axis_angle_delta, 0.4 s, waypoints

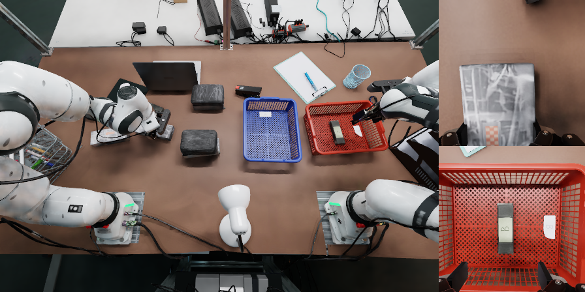R 343 -573 188, 3 1 -100, 6 -100 -1, 89. L 390 377 18, 0 0 -100, -97 24 0, 72. Camera -11 34 933, 32 2 -95, 0 -100 -2

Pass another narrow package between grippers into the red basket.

right position: 0.4 0.4 3.8; rotation: 0.12 0.99 0.12 0.4; gripper: 8.9
left position: 0.0 0.0 2.1; rotation: -0.40 0.73 -0.55 0.3; gripper: 3.2
